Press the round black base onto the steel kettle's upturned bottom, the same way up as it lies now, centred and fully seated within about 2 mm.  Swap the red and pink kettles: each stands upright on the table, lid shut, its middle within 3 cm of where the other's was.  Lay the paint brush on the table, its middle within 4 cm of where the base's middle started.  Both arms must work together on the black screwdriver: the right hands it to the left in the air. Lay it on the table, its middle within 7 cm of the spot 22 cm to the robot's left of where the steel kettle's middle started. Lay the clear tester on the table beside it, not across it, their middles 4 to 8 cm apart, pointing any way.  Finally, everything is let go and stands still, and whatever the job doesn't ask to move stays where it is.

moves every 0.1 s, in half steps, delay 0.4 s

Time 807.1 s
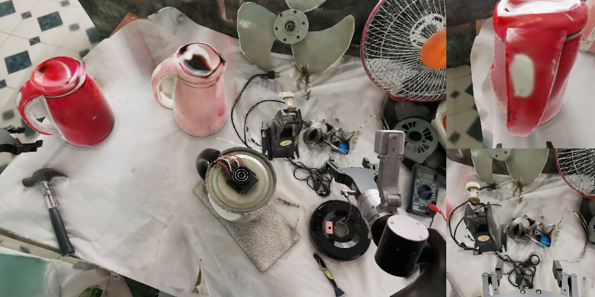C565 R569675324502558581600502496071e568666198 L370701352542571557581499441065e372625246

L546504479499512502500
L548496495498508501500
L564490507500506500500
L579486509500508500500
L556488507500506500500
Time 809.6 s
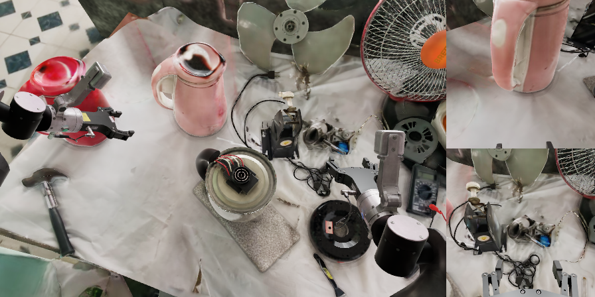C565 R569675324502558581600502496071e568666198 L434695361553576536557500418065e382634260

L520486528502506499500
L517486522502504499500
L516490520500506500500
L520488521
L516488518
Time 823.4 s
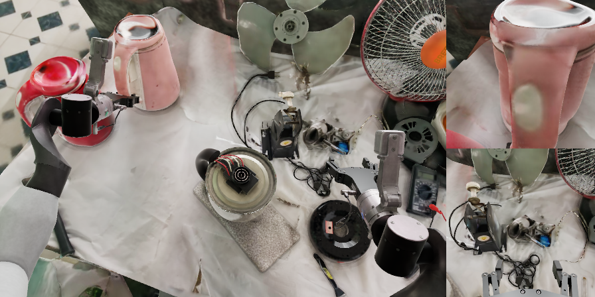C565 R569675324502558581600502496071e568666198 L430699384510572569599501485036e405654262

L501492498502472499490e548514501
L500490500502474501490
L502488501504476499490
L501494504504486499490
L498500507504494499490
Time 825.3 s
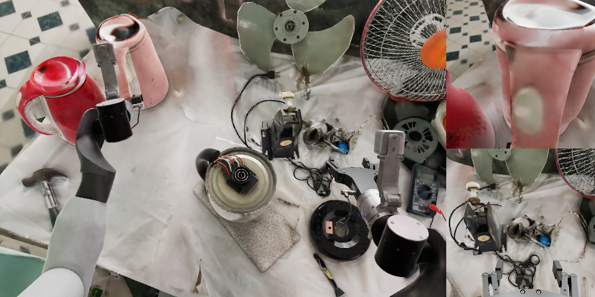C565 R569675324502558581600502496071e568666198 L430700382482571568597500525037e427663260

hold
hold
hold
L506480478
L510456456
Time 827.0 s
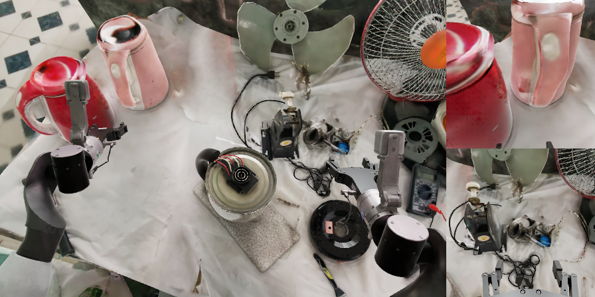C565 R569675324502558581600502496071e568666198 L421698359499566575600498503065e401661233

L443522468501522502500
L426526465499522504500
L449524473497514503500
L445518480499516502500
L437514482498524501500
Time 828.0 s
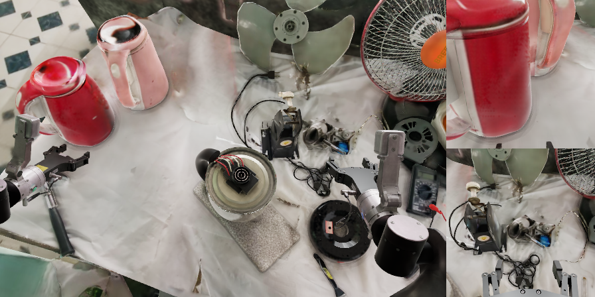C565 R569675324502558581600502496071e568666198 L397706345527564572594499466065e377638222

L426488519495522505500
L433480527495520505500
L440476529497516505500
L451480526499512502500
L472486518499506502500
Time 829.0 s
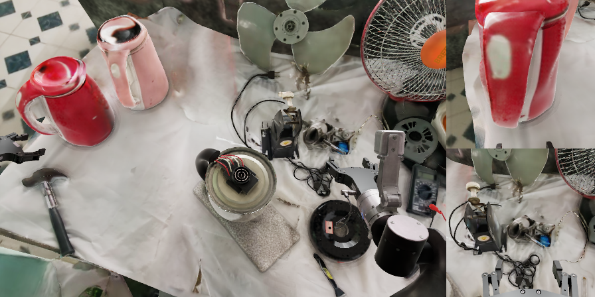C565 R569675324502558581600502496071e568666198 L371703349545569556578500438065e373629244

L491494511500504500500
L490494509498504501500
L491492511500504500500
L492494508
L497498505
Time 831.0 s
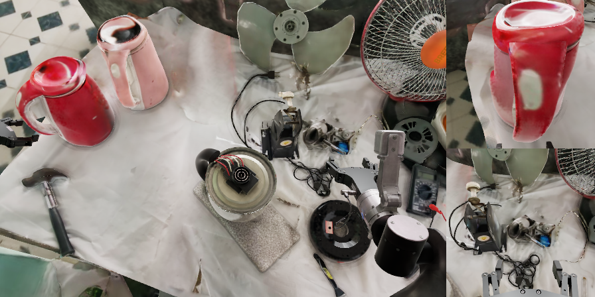C565 R569675324502558581600502496071e568666198 L369697357546571553576499434065e377629256

L508510508
L507508509
L507510509
L507510510
L504506507e500494506
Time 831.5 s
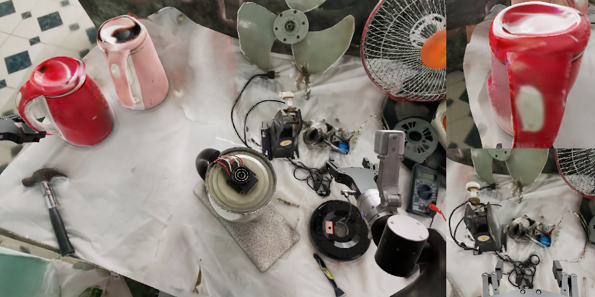C565 R569675324502558581600502496071e568666198 L372698360546571553576499435065e378630257

L501502504502498499460e496492501
L493500498501500502460
L495498497501500502460
L496500499498500501464
L496500499498500501464
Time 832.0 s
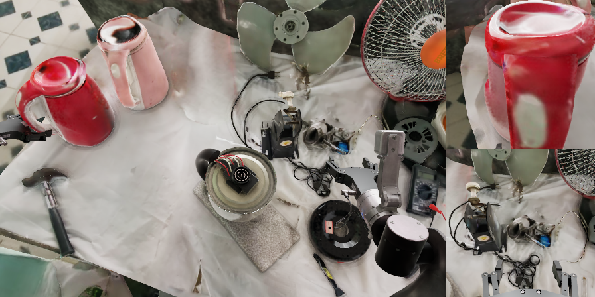C565 R569675324502558581600502496071e568666198 L374701362547571553576499435060e380631259

L498500499500498500464
hold
hold
hold
hold
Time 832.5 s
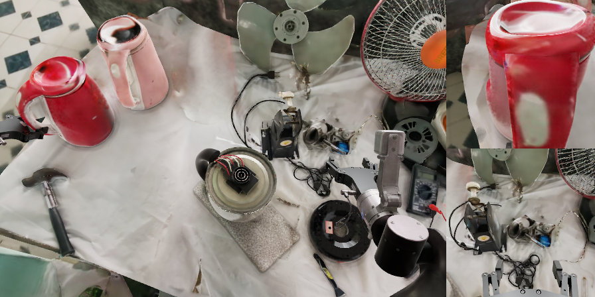C565 R569675324502558581600502496071e568666198 L374701362546571553576499435037e379630259

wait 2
L504488493500504500490
L513478486500506500490
L526482476500516500490
L539490468502526499490
L546494464502532499490
L547498460500532500490
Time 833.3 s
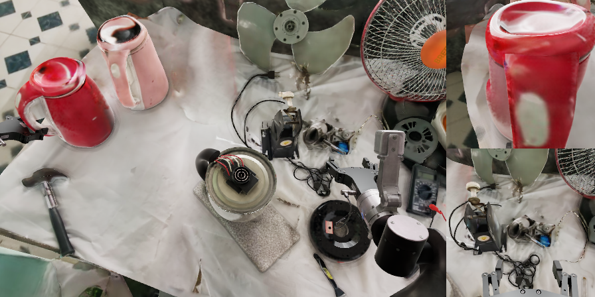C565 R569675324502558581600502496071e568666198 L374700360546571553576499435037e378630258

L549498459500532500490
L549498459502532499490
L558498461502528499490
L564498461500524500490e483474482
L552498471499518498490e485474490
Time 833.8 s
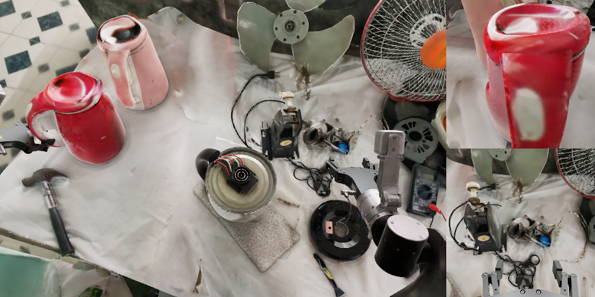C565 R569675324502558581600502496071e568666198 L383698351557571541559499419036e376628254

L551502475500510500490
L564500482
L561500481
L562498485499498498490
L568498491500490500490
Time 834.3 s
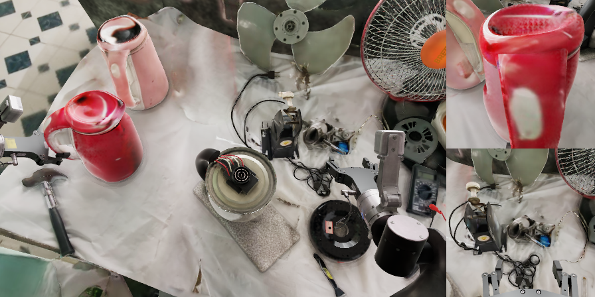C565 R569675324502558581600502496071e568666198 L396698343564571530543499410036e373624251

L559498490500494500490
L560498493499492498490
L569498501501486498490
L560496500501490498490
L559496504499492498490
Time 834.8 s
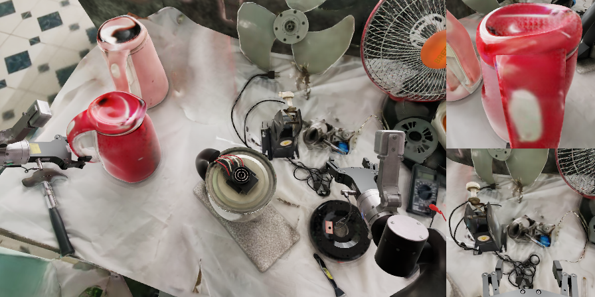C565 R569675324502558581600502496071e568666198 L410698340562572533547500412036e369618246

L569494516502486499490
L560494514503490497490
L562492520501492496490
L565492534501486498490
L558490529503490497490
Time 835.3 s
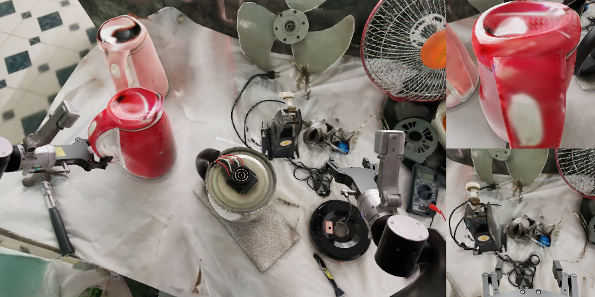C565 R569675324502558581600502496071e568666198 L424699341557572539557500418037e369618245

L555488534503492495490
L559490546503488497490
L551490540503492497490
L545490535503494495490
L540490539503492497490
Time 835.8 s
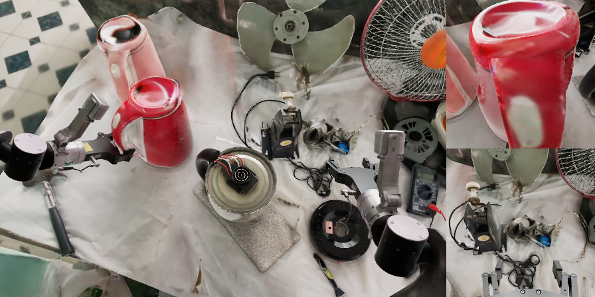C565 R569675324502558581600502496071e568666198 L436699346552573545566499424037e373627247

L539492537503492497490
L534490532503494497490
L522492521
L519492517
L519492517501498498490
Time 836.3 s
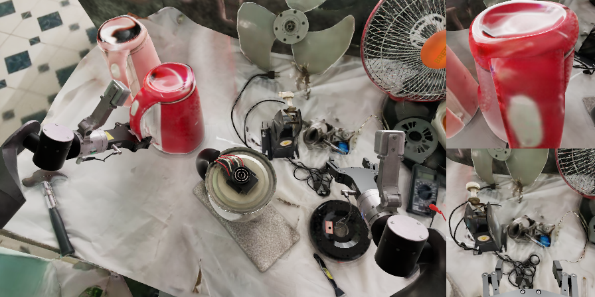C565 R569675324502558581600502496071e568666198 L446699355549572549572500430037e380636252

L519492517
L519492515501498498490
L517492516
L519492515502498499490
L519494515502496499490
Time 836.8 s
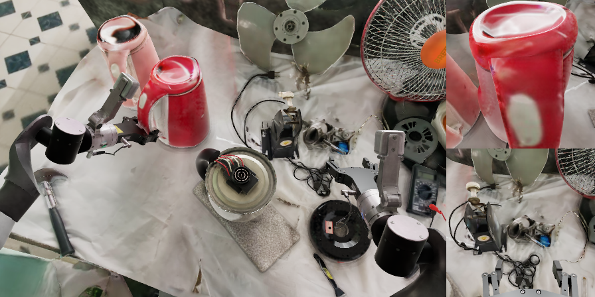C565 R569675324502558581600502496071e568666198 L450699359547572551574499433037e384640255

L513494511
L508494506
L505494505
L507494504
L507494504
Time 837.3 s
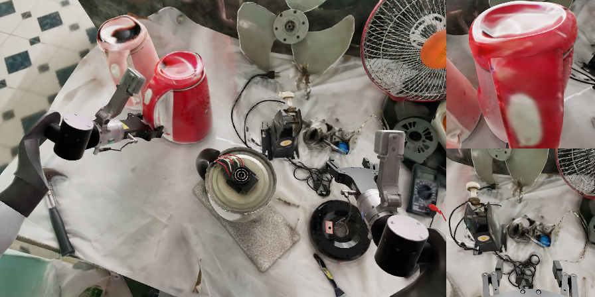C565 R569675324502558581600502496071e568666198 L452699362546572552576500434037e386642257

L505494503
L505494503
L505494503
L505494503
L505494503
L505494503
L505494503
L505496503
L502498501
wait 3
L515500508
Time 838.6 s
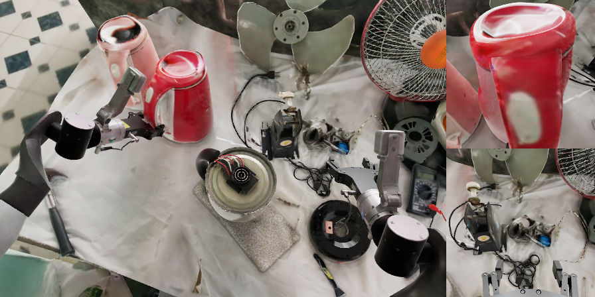C565 R569675324502558581600502496071e568666198 L453699362546572553576500435036e387642258

L525502516
L522502511
L515504510
L515506510
L517508510
L512508507
L508508506
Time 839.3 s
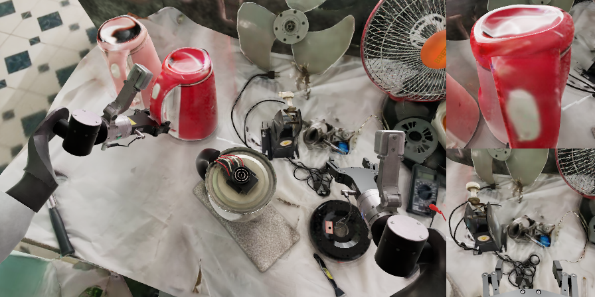C565 R569675324502558581600502496071e568666198 L457698365547571553576499434036e390644260

L508510506
L510510506
L509510504
L504510501
L500508500
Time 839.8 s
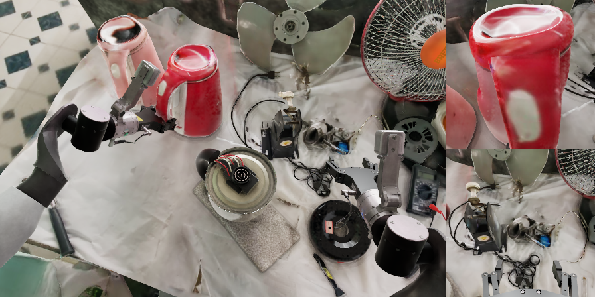C565 R569675324502558581600502496071e568666198 L461699367547571553575500434036e393645262

L498508499
L498506499
L498506499
L497506497
L497508497
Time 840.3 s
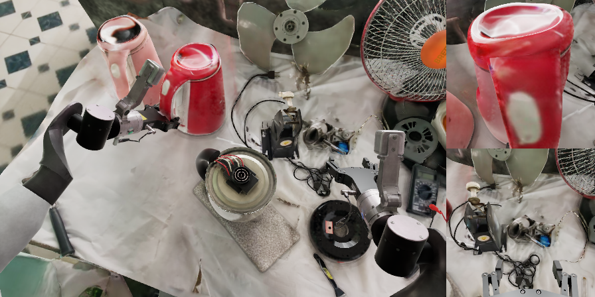C565 R569675324502558581600502496071e569665198 L463699368547571553575499434036e394646264

L497508497
L497508497
L495508497
L495508497
L498506499
L498506499
L497506497
R503508495495492497500 L497506497498500501530
R506516490490482494500 L495506497498500501530
R515526486487474489500 L496506499500500500526
R520530484484470486500 L494506500501500502509
R522532481482468486500e611432504 L493506498
R520530482482468486500e607424510 L495506497
R524532481481468485500 L484492488
R520532482482468486500 L475478476
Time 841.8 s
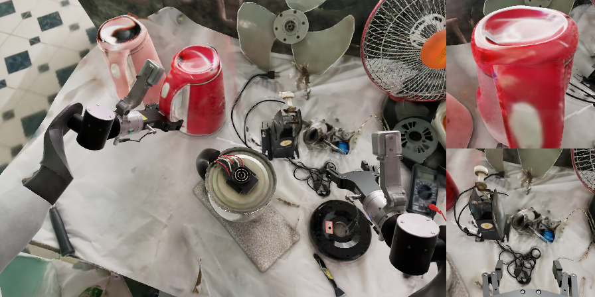C565 R569679322493564576599498511071e580660197 L463699369547570553575499434064e394646264

R522530483484470486500 L462464467
R520528484484472486500 L458458462
R516518489489482491500 L465470472
R516520491489480491500e532450524 L470478475
R517528485484470488500e533446535 L472476473
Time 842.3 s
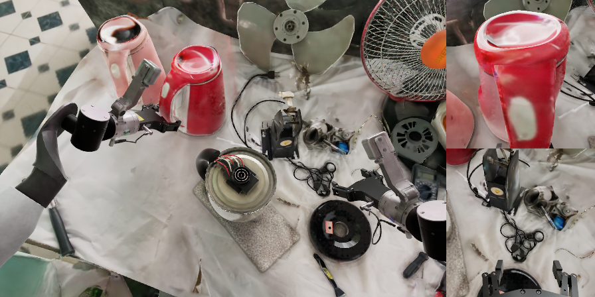C565 R572687317479577561591492541071e603643201 L461695365548570553575499434065e391644261

R524534483482468486500 L477486484
R521534486484470488500 L486500494
R518536484484470488500 L491508496
R518536484482470488500 L491506498
R513522494490482493500 L491506498
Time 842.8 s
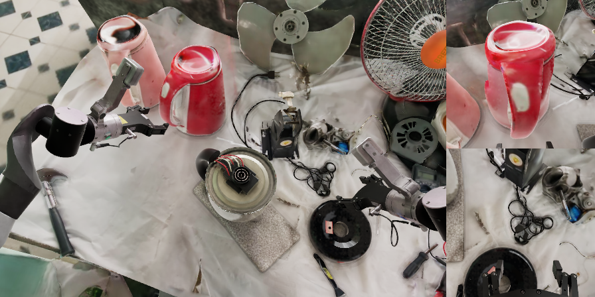C565 R575694313474586544577491563071e612631207 L455686359548570553575499434065e384640256

R508518498492486494500 L491506498
R506524492492482494500 L491506498
R504524493492484494500 L493506498
R505518495493488496500 L493506498
R501510498496492499500 L494504500
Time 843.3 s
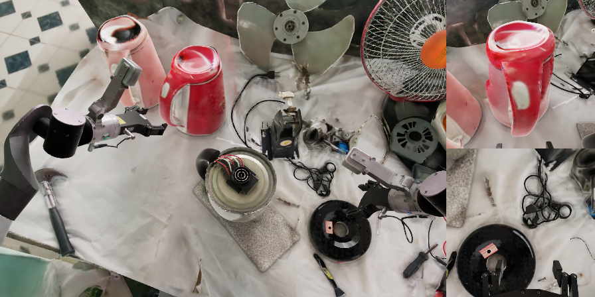C565 R579702309474593526560495580071e613627215 L455686358548570553575499434065e383639255

R504508499498494499500 L496504499
R503512497495492497500 L496502499
R503514495495492497500 L496502499
R501514496495492497500 L496502499
R503512495495492497500 L496504499
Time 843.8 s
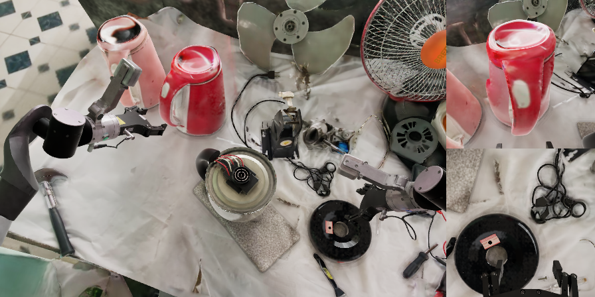C565 R580707307475595518550497586071e612628219 L454686358547570553575499434065e383639255

R500506500e503490512 L496504499
Re504488507 L496502499
R504500501 L496502499
R504500501 L496502499
L498504499
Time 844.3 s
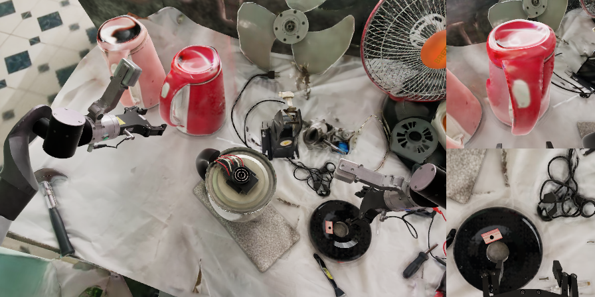C565 R581710306476596512544500590071e612628222 L454686358547571553575499434065e383639255

L498504501
R500518500
R496532499
R493530496
R493526498
R498524501
R495524497
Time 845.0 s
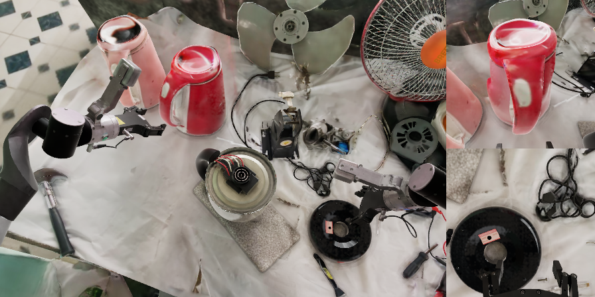C565 R581712307477596512544499590071e612627223 L454686358547571553575500434065e383639255

R498518499
R498516499
R498516499
R498516499
R498516499
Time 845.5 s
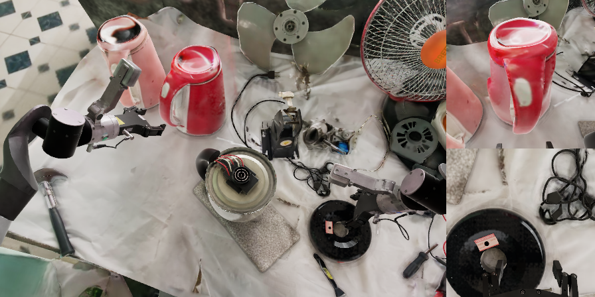C565 R580717306476596512544500590071e610630224 L454687358547571553575500434065e383639255

R498512499500500500460
R498506499500500500460
R498502499500500500460
R498502499500500500460
R498502499500498500460
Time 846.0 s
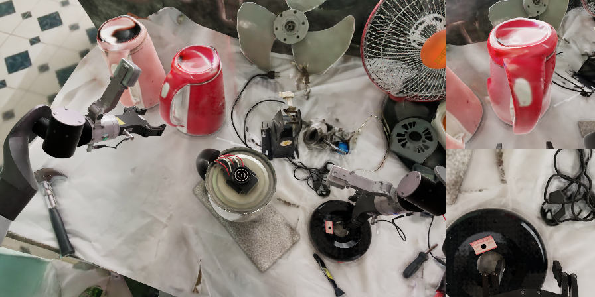C565 R580721306476596512544500590066e609631224 L454687358547571553575500434065e383639255

R498502499
hold
hold
hold
hold
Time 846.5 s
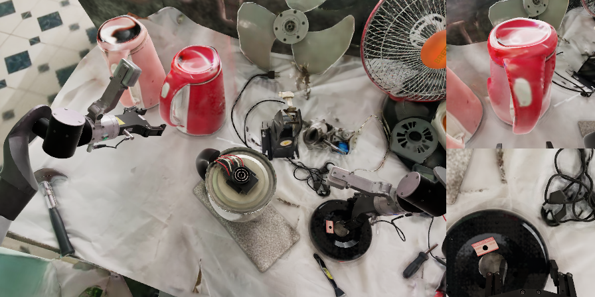C565 R580721306476596512544500590061e610631224 L454687358547571553575500434065e383639255

hold
R498476501
R498450501
R488416510
R476396517
R463386523
R461386523
R463386523
R463386523e510448528
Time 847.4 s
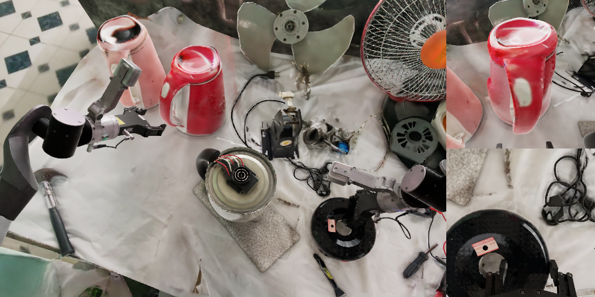C565 R578710306477597510543501590061e611628224 L454687358547571553575500434065e383639255

R462386521e509442533
R466386520
R449394525
R434406531
R428436531
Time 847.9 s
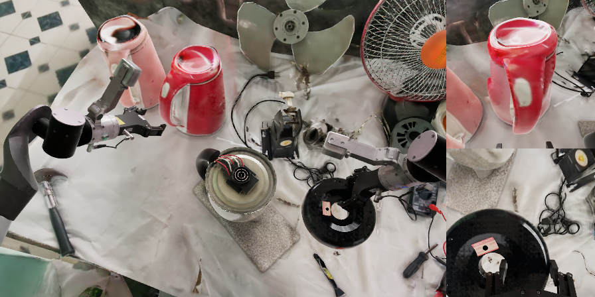C565 R568684310476597510544501590061e613619230 L454687358547571553575500434065e383639255

R437462526
R445480520e481474543
R455486517e484472533
R479488512
R480490510
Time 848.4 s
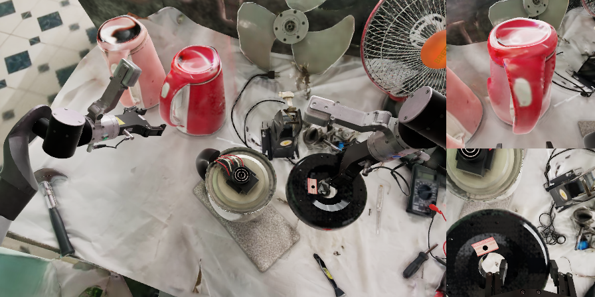C565 R554663315477597512544500590061e611609241 L454687358547571553575500434065e383639255

R477492508
R476494509e490478517
R481494507e494472514
R490492507
R488492508
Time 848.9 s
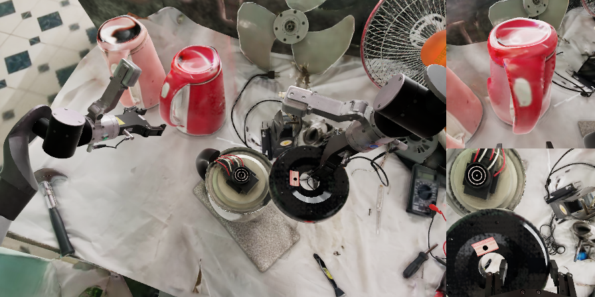C565 R546661318477597512543500590061e608606248 L454687358547571553575500434065e383639255

R485494506
R483494507e493478512
R488496503e496478507
R501494504
R501496502
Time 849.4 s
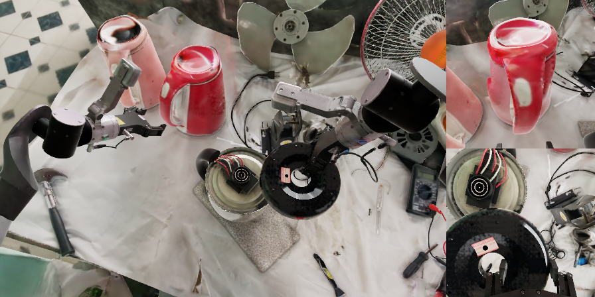C565 R542660320477597512543500590061e606602251 L454687358547571553575500434065e383639255

R498496501
R498496501
hold
hold
hold
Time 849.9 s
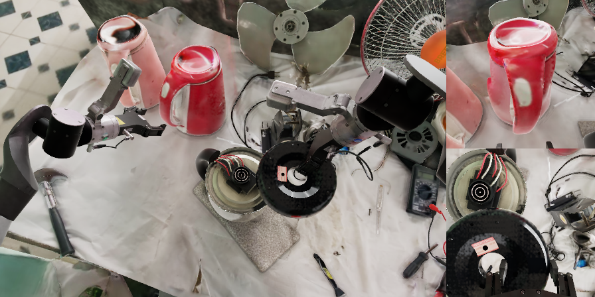C565 R540660320477597512543499590061e605600252 L454687358547571553575500434065e383639255

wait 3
R478502504
R458504507
R436508508
R429510512
R447506511
R457506510e469468530
R461508509
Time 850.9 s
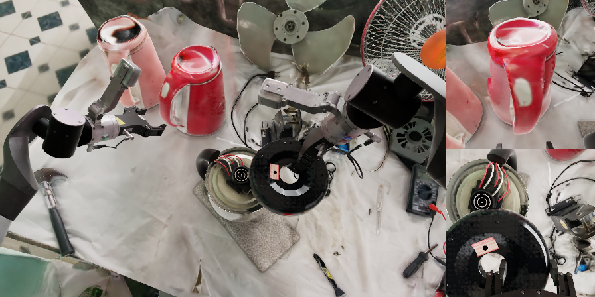C565 R534660322476596512544500590061e602600255 L454687358547571553575500434065e383639255

R465508508
R468508505e474486520
R480506503e481480514
R487504506
R487506506
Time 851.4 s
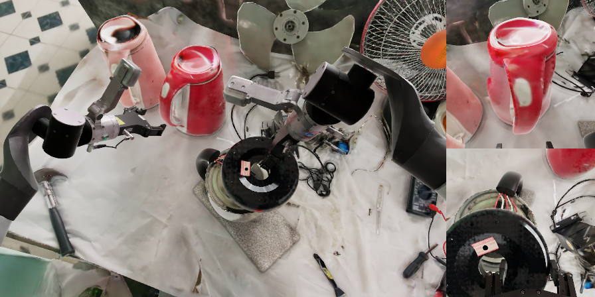C565 R521662324476596512543500590061e595594263 L454687358547571553575500434065e383639255

R484508500
R485508500e486478508
R486506502e484470509
R493504506
R491504505
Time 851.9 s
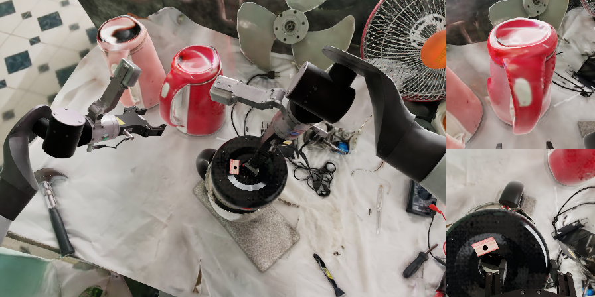C565 R516663325476596512543499590061e591592266 L454687358547571553575500434065e383639255

R494504500
R498504499e494484502
Re496484501
R505500503
hold
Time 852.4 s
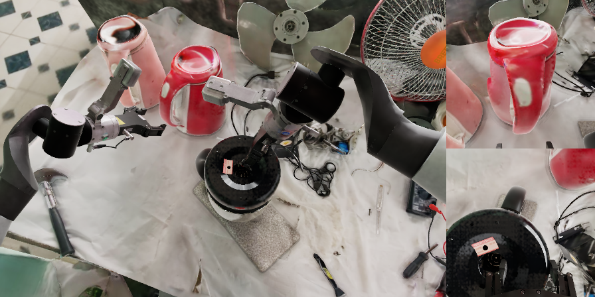C565 R513664326476596512543500590061e588589268 L454687358547571553575500434065e383639255

hold
hold
hold
R499510498
R499518498
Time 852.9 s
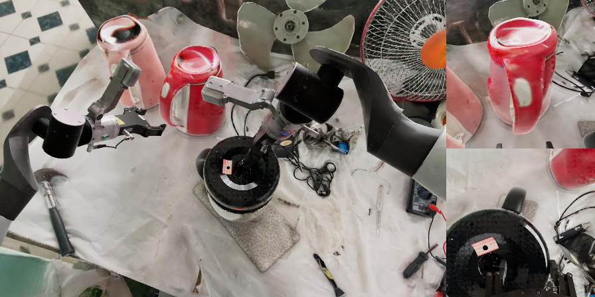C565 R513664326476596512543500590061e587587268 L454687358547571553575500434065e383639255

R499522498
R499520498e490480503
R499520498e488472503
R507516502
R502510501499502498514
R500504500500502500507
R499502498500500500505
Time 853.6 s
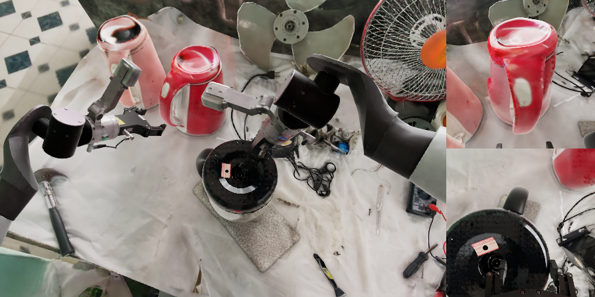C565 R512668325475596511543500590061e587587268 L454687358547571553575500434065e383639255

Re496492501
hold
hold
R497482497
R496462495
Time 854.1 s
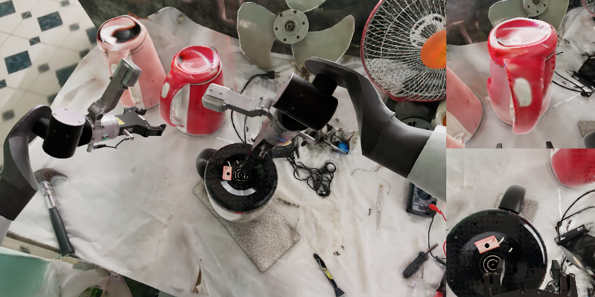C565 R513670326476596512544500590067e586585268 L454687358547571553575500434065e383639255

R486468481500500500495
R479486471500500500495e495472495
R479496469e493468496
R491498484
R492500486502498499495
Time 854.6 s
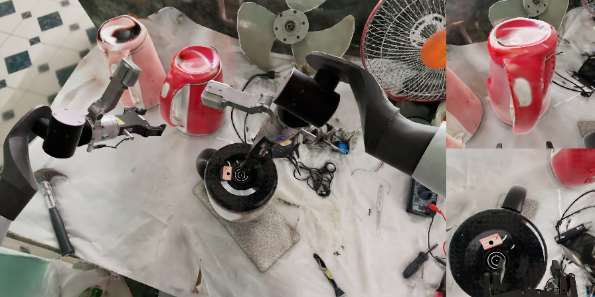C565 R512666325477597512544500590067e586582268 L454687358547571553575500434065e383639255

R491502482500500500495e491476496
R489500482e487468497
R497500488
R494500487
R492502486
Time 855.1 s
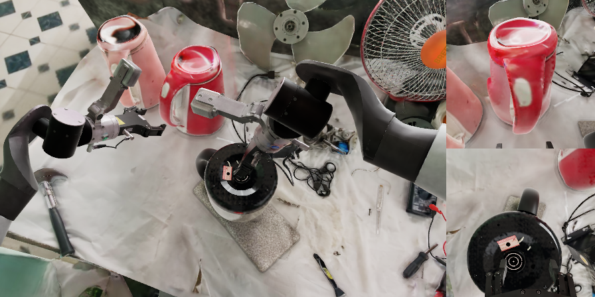C565 R508665319476596512544500590060e585578267 L454687358547571553575500434065e383639255

R492500488e485472498
R493500491e485472498
hold
hold
hold
